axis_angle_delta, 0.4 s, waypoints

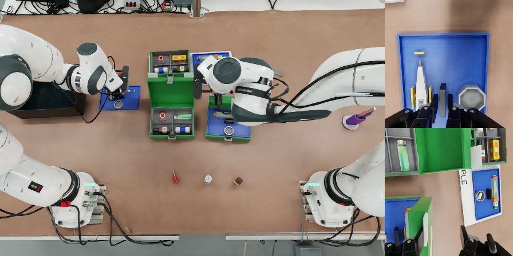R 372 -70 213, 38 -2 -92, 92 -5 38, 55. L 446 401 27, 0 0 -100, -100 0 0, 19. Camera -99 25 1034, 35 1 -94, 0 -100 -1

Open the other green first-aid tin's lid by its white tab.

right position: 7.2 0.4 -1.5; rotation: 0.03 1.00 0.05 13.1; gripper: 5.6
left position: 0.0 0.0 0.0; rotation: 0.80 0.47 0.37 0.4; gripper: 1.9
